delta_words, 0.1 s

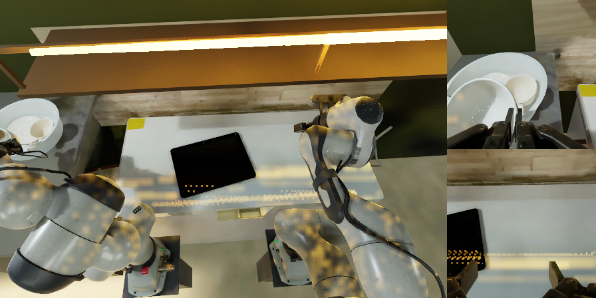R 325 748 544, -4 88 48, 100 2 6, 88. L -776 730 480, -23 56 79, 97 15 18, 6. Camera 1152, 0 85 52, 100 0 0

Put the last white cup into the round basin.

L left 37 down 15 away 36 tipnear 10 close 6
